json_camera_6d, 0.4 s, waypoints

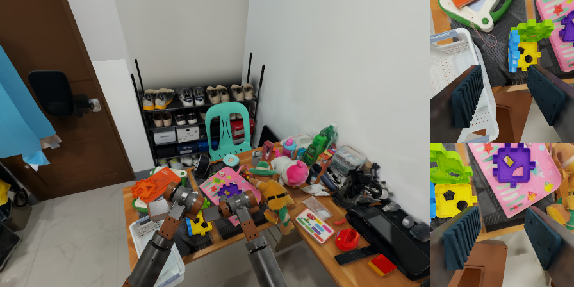R 47 265 809, 7 32 94, 97 -25 1, 43. L -135 255 748, -10 48 87, 96 -19 21, 44. Base. Camera 920, 1 -75 -66
{"right": {"position": [0.047, 0.265, 0.809], "rotation": [-0.236, -0.914, 0.329, 0.969, -0.247, 0.009], "gripper": 0.043}, "left": {"position": [-0.135, 0.255, 0.748], "rotation": [-0.270, -0.853, 0.446, 0.958, -0.191, 0.214], "gripper": 0.044}, "base": [0.000, 0.000, 0.000]}

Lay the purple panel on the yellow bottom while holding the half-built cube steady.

{"right": {"position": [0.047, 0.265, 0.809], "rotation": [-0.232, -0.915, 0.330, 0.970, -0.242, 0.011], "gripper": 0.042}, "left": {"position": [-0.136, 0.255, 0.747], "rotation": [-0.269, -0.854, 0.445, 0.959, -0.192, 0.210], "gripper": 0.044}, "base": [0.019, -0.002, 0.000]}
